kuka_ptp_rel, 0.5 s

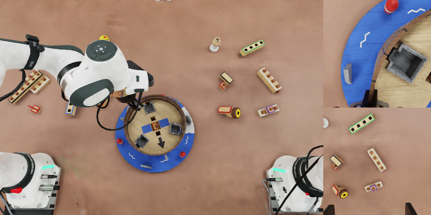R joints -2 -2 0 -88 3 77 0, 495 -527 495, -15 3 -99, -3 -100 -3, 88. L joints -23 2 -34 -143 -5 146 -13, 250 122 131, -5 -8 -100, -64 -76 9, 6. Camera 0 1 849, 32 1 -95, 1 -100 0

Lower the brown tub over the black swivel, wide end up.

L: PTP_REL {A1 -0.05, A2 -2.30, A3 -0.26, A4 2.14, A5 -1.72, A6 -4.10, A7 0.29}
L: GRIP(0.1)
